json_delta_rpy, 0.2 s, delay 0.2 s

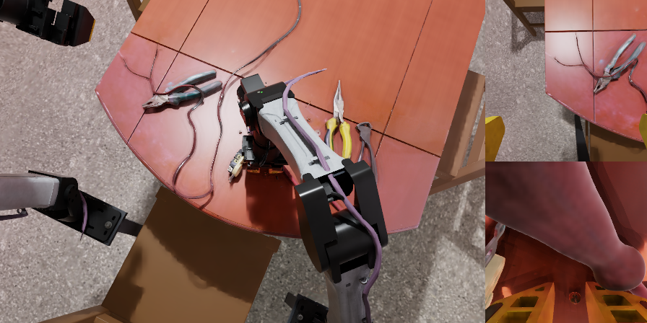R 257 -33 13, -19 -9 -98, 37 -93 2, 22. L 272 356 308, 46 1 -89, 2 -100 0, 94. Camera 46 -74 791, 25 12 -96, 41 -91 0

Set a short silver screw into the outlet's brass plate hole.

{"right": {"position": {"x": -1.3, "y": 0.0, "z": 2.4}, "rotation": {"roll": -0.1, "pitch": -0.1, "yaw": 0.0}, "grip": 0.22}}
